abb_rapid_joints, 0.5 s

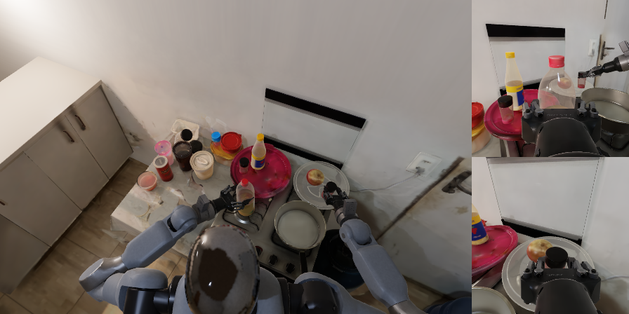R joints -100 25 45 117 68 -18 15, 509 -416 279, 89 4 -46, 4 -100 -1, 46. L joints 54 -44 6 -125 -45 28 3, 443 -48 345, 55 -79 -27, -82 -57 0, 69. Camera -125 -38 1422, 57 3 -82, 3 -100 -2
T_ROB_R: MoveAbsJ [-100.4,24.9,45.1,116.6,68.3,-18.5,14.8], vmax, fine, tool0;
T_ROB_R: g_MoveTo 45.9;
T_ROB_L: MoveAbsJ [54.5,-43.5,6.1,-124.9,-45.1,28.2,3.4], vmax, fine, tool0;
T_ROB_L: g_MoveTo 69.2;

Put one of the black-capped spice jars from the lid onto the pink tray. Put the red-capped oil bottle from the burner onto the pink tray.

T_ROB_R: MoveAbsJ [-73.4,21.4,22.1,121.6,72.5,-23.9,21.3], vmax, fine, tool0;
T_ROB_R: g_MoveTo 0.0;
T_ROB_L: g_MoveTo 28.0;
